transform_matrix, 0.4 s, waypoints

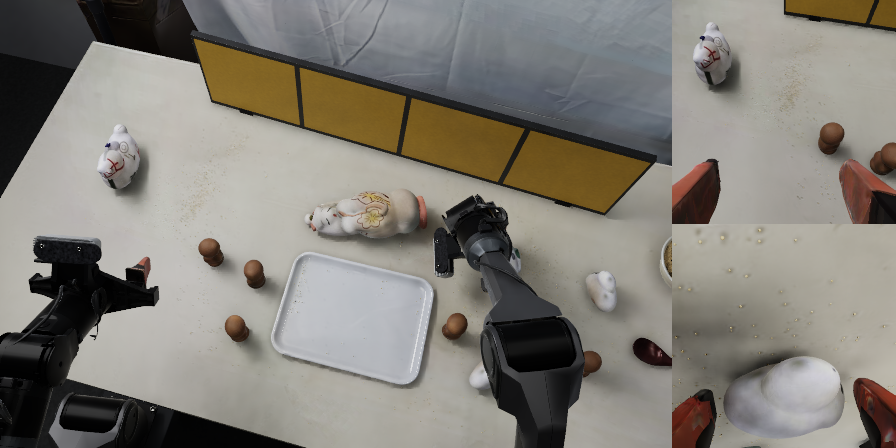R 441 -233 30, 19 -42 -89, 96 26 8, 86. L 200 330 228, 75 13 -65, 16 -99 -2, 69. Camera -8 -48 985, 42 11 -90, 26 -97 0
right matrix: -0.199 0.962 0.187 0.441 0.868 0.261 -0.422 -0.233 -0.455 0.079 -0.887 0.030; gripper: 0.086
left matrix: 0.643 0.163 0.748 0.200 0.093 -0.986 0.135 0.330 0.760 -0.017 -0.649 0.228; gripper: 0.069

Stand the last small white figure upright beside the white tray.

right matrix: -0.200 0.964 0.177 0.440 0.867 0.258 -0.427 -0.236 -0.457 0.068 -0.887 0.025; gripper: 0.077
left matrix: 0.647 0.168 0.744 0.200 0.097 -0.986 0.138 0.330 0.757 -0.018 -0.654 0.229; gripper: 0.070
